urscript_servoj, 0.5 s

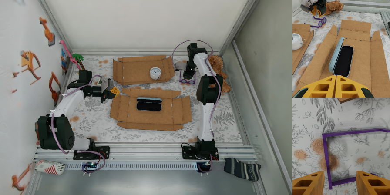R joints 5 137 127 -71 -1 -74, 504 -280 78, 16 2 -99, 96 -22 15, 36. L joints -3 80 57 -41 65 62, 282 154 201, 16 -92 -36, -98 -18 0, 0. Camera -179 -1 946, 50 0 -87, 0 -100 0
servoj([0.0789, 2.3952, 2.2250, -1.2352, -0.0145, -1.2992]) # right
rq_move(156) # right
servoj([-0.0595, 1.4007, 0.9875, -0.7120, 1.1345, 1.0809]) # left
rq_move(255) # left

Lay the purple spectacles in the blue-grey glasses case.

servoj([0.0868, 2.4290, 2.2639, -1.3274, 0.0058, -1.3287]) # right
rq_move(157) # right
servoj([-0.0639, 1.4061, 1.0184, -0.7724, 1.1890, 1.1133]) # left
